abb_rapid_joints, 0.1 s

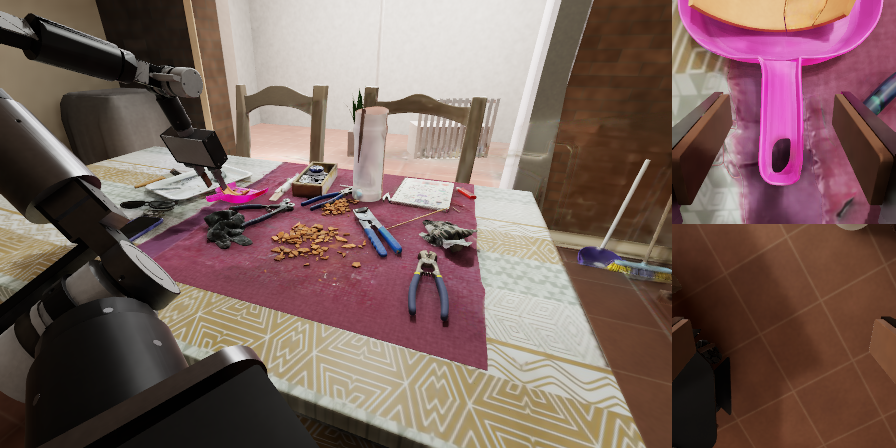R joints 105 60 -66 -114 -26 -78 -148, 332 -530 157, 29 4 -96, 1 -100 -4, 74. L joints -119 47 141 -104 -127 50 -3, 388 897 70, 34 16 -93, 44 -90 0, 46. Torso joints 271. Base. Head 50 28. Camera 105 38 387, 57 68 -46, 77 -64 0
T_ROB_R: MoveAbsJ [105.5,60.0,-66.1,-114.5,-26.3,-77.7,-147.6], vmax, fine, tool0;
T_ROB_R: g_MoveTo 74.0;
T_ROB_L: MoveAbsJ [-118.5,47.0,140.5,-104.3,-126.7,49.6,-3.2], vmax, fine, tool0;
T_ROB_L: g_MoveTo 45.7;
Set_torso [271.0];
Set_base [0.0,0.0,0.0];
Set_head [50.0,27.9];

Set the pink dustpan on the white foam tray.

T_ROB_L: MoveAbsJ [-118.4,46.8,140.9,-104.6,-126.4,48.8,-3.4], vmax, fine, tool0;
T_ROB_L: g_MoveTo 46.4;
Set_base [-0.1,-0.1,0.0];
Set_head [49.9,27.9];
